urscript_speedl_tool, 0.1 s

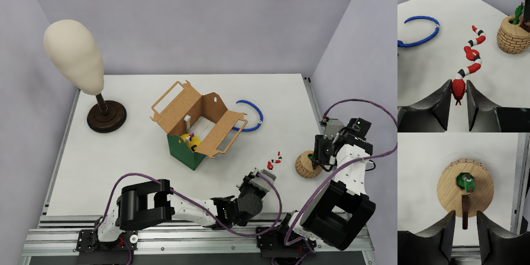R 441 838 407, 2 88 47, 100 0 -6, 30. L 212 823 340, 52 11 85, 85 8 -53, 21. Camera 952, 1 85 53, 100 -1 0

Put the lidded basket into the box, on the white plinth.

speedl(in_tool([0.000, 0.006, -0.003, -0.03, -0.01, 0.05]), a=5) # right
rq_move(185) # right
speedl(in_tool([0.000, 0.000, 0.000, 0.00, 0.00, 0.00]), a=5) # left
rq_move(213) # left
